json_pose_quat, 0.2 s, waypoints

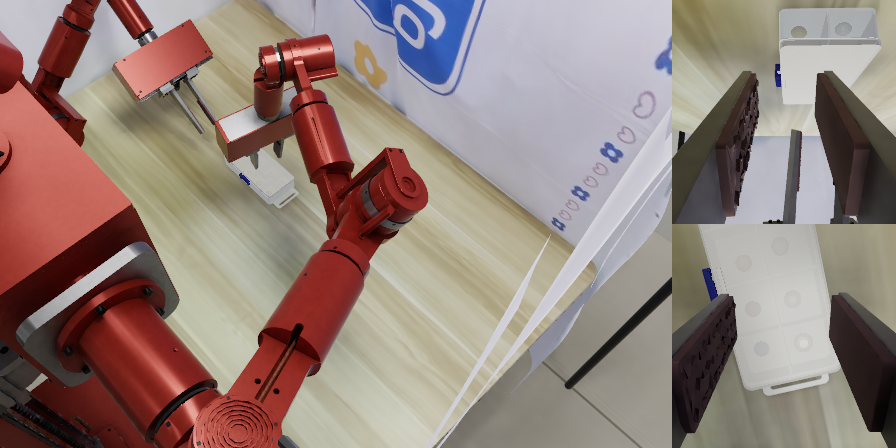R 386 70 79, 6 23 -97, 98 -21 1, 40. L 355 207 77, 0 -79 -61, 100 -1 0, 23. Camera -7 -528 1024, 35 37 -86, 73 -69 0
{"right": {"position": [0.386, 0.070, 0.079], "rotation": [0.072, -0.773, -0.622, -0.097], "gripper": 0.040}, "left": {"position": [0.355, 0.207, 0.077], "rotation": [0.311, 0.638, 0.632, -0.311], "gripper": 0.023}}

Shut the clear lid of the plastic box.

{"done": true}
